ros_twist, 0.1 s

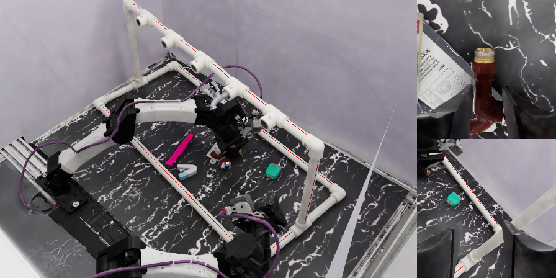R 267 -309 262, 79 60 9, 46 -68 57, 46. L 485 -24 33, 44 -23 -87, -51 -86 -3, 34. Camera -258 -605 1155, 49 45 -75, 67 -74 -1

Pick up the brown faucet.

right_twist: {linear: {x: 0.000, y: 0.000, z: 0.000}, angular: {x: 0.00, y: 0.00, z: 0.00}}
right_gripper: {position: 0.046}
left_twist: {linear: {x: 0.009, y: -0.005, z: -0.024}, angular: {x: 0.00, y: 0.00, z: 0.00}}
left_gripper: {position: 0.033}
